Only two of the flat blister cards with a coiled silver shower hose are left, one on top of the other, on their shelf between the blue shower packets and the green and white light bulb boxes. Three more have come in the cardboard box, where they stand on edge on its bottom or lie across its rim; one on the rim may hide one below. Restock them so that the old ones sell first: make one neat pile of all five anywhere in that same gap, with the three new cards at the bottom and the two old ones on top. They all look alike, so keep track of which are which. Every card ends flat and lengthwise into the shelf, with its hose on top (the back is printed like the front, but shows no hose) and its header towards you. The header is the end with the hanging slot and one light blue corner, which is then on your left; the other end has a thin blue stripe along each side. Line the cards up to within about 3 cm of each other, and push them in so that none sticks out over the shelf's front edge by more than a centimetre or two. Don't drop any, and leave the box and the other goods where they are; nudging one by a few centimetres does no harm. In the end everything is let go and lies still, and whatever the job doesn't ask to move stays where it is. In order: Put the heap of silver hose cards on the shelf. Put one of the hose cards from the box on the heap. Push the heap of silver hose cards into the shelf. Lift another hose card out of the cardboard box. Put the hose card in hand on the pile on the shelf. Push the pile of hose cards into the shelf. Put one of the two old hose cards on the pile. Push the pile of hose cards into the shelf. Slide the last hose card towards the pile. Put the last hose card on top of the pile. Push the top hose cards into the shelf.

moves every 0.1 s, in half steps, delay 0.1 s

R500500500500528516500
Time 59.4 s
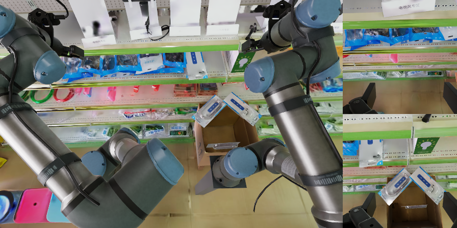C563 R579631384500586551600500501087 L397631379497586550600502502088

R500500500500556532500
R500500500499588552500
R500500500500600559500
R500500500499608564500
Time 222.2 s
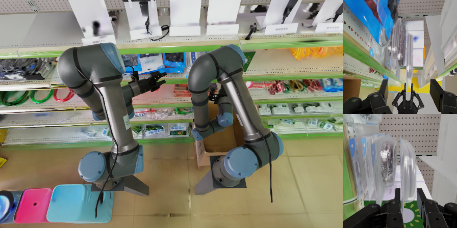C563 R574713426511500599500400500023 L487708416584515553513401508058

R500514500
R500526500
R500534500
R500530500
R500518500500500500522
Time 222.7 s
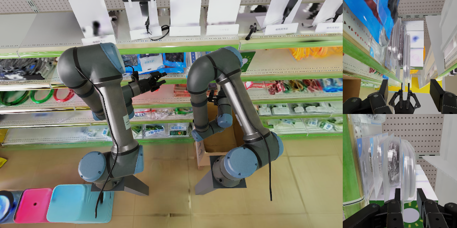C563 R574717426511500599500400500023 L487708416584515553513401508058

R500508500500500500522
R500502500500500500522
R500502500500500500514
hold
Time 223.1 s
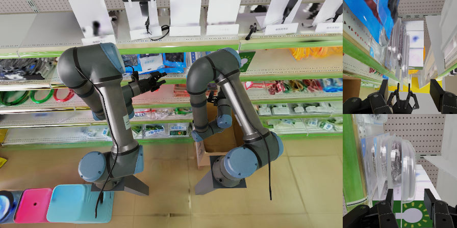C563 R574718426511500599500400500044 L487708416584515553513401508058

hold
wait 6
R500500512
R499500524
R500500532
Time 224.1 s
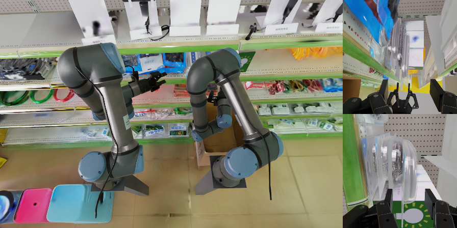C563 R574719427511500599500400500045 L487708416584515553513401508058

R498498532
R500498532
R499496526
R499496526
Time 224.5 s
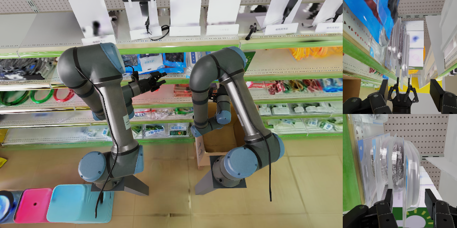C563 R574719433511500599500400500045 L487708416584515553513401508058

R498496528
R499498534
R499498534
R498498532
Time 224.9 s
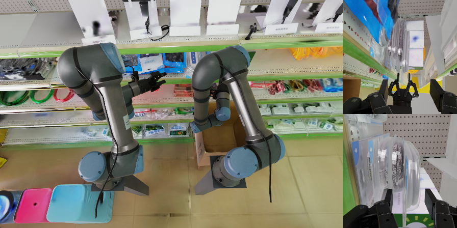C563 R574719438511500599500400500045 L487708416584515553513401508058

R499496526
R498496502
R496496481
R496498467
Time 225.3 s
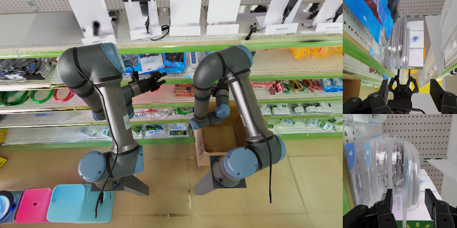C563 R574718441511500599500400500045 L487708416584515553513401508058

R496500467
R496502467
R496500467
R499502478
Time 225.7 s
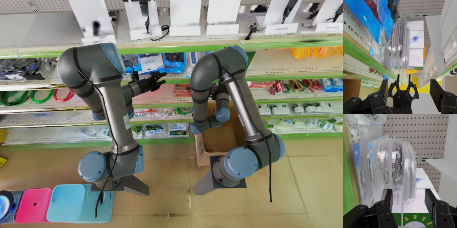C563 R573718436511500599500400500045 L487708416584515553513401508058

R497500477500500500506
R497500475500500500506
R496500467500500500505
R496500467
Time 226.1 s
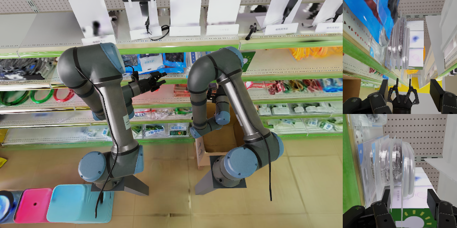C563 R572718430511500599500400500051 L487708416584515553513401508058

R496502467
R496500467
R498500471
R488494482490496499500
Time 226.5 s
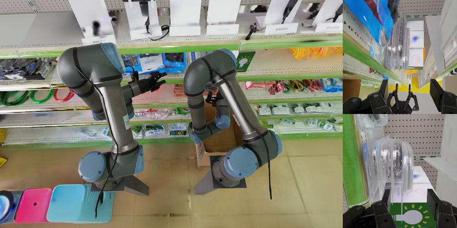C563 R572718424511500599500400500051 L487708416584515553513401508058

R481488491482494500500
R473480494478492499500
R478484495484494500500
R478490501484490498500
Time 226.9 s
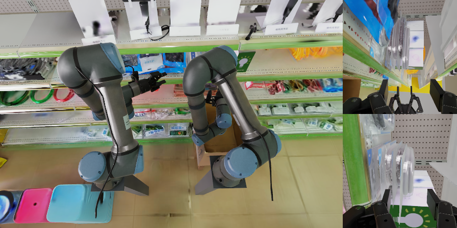C563 R568716422508510599499400510051 L487708416584515553513401508058

R473494506482486496500
R469494508478482495500
R469498508487482494500
R471504506495482495500
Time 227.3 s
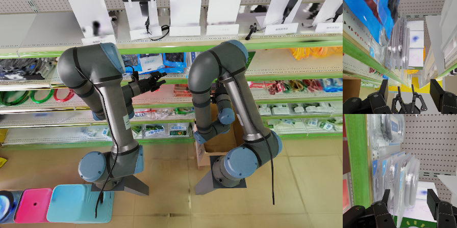C563 R564716423500520598496402520051 L487708416584515553513401508058

R469508506501480492500
R469508506501480494500
R470508510505482495492
R472508512507486495491
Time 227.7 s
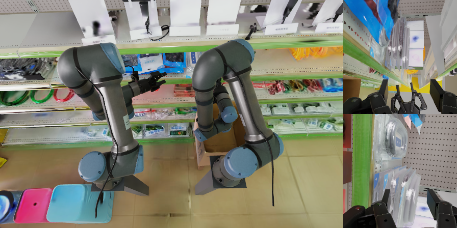C563 R558717424488522597489403521050 L487708416584515553513401508058

R472508514507488495493
R470506512507488495500
R470506514506486497500
R481504508504490497500
